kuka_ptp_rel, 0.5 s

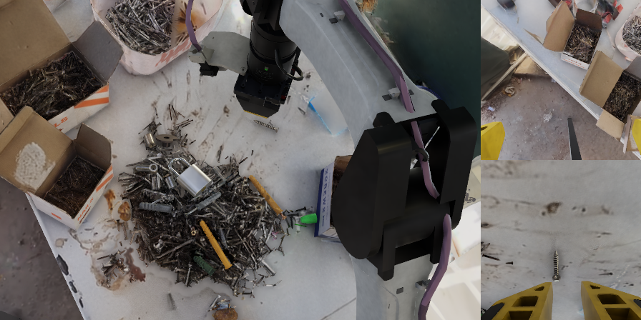R joints 34 137 121 -78 7 -53, 382 -76 61, 1 -14 -99, 100 -4 2, 20. L joints 13 76 99 -83 6 10, 275 356 328, 51 2 -86, 2 -100 -1, 94. Camera -3 -7 718, 39 -9 -92, 27 -94 21

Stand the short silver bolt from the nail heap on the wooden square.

R: PTP_REL {A1 1.41, A2 4.99, A3 5.11, A4 -4.04, A5 3.60, A6 0.88}
R: GRIP(20.5)
L: GRIP(94.4)
